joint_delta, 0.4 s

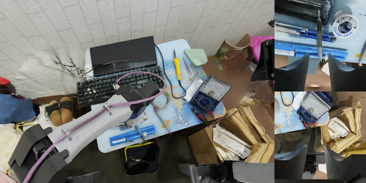R joints -13 91 115 -91 -5 -12, 281 -366 309, 39 0 -92, 0 -100 0, 35. L joints -51 115 87 -60 -8 -71, 229 13 59, 13 5 -99, 34 -94 0, 38. Camera 94 15 697, 40 -3 -92, -8 -100 0

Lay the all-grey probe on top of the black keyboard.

R500500500500500500501 L501526481534509495499
